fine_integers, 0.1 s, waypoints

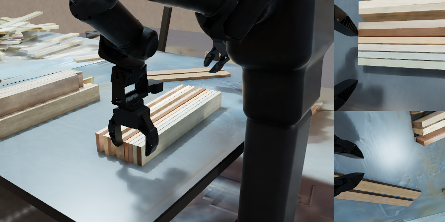R 431 -423 91, 56 8 -82, 80 -32 51, 35. L 262 283 42, 0 0 -100, -100 -7 0, 94. Camera -306 910 533, 54 -74 -39, -81 -59 0
43123,-42338,9136,22181,16331,7522,3504,26217,28279,4161,22919,-21425,36,9440

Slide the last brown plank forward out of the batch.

42712,-41325,9362,22209,17018,7434,3580,26425,26922,4055,22968,-21360,-83,9440
